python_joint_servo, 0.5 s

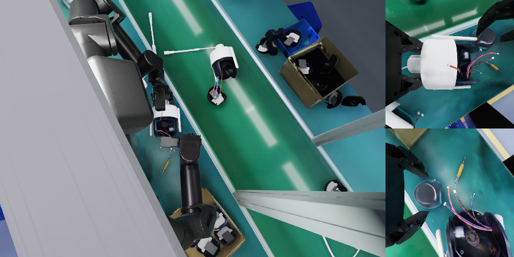R joints -34 -29 90 -97 56 8 71, 212 -39 31, 0 0 -100, 34 94 0, 103. L joints 6 64 -54 -122 -23 35 -41, 143 219 47, -4 -21 -98, -98 18 0, 61. Camera 183 -213 1206, 6 23 -97, 97 -26 0
right.servo_j([-0.594, -0.508, 1.572, -1.698, 0.978, 0.136, 1.238])
right.gripper.move(0.103)
left.servo_j([0.099, 1.125, -0.950, -2.133, -0.396, 0.608, -0.710])
left.gripper.move(0.061)

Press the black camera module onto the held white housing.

right.servo_j([-0.591, -0.500, 1.568, -1.675, 0.976, 0.131, 1.226])
right.gripper.move(0.102)
left.gripper.move(0.020)
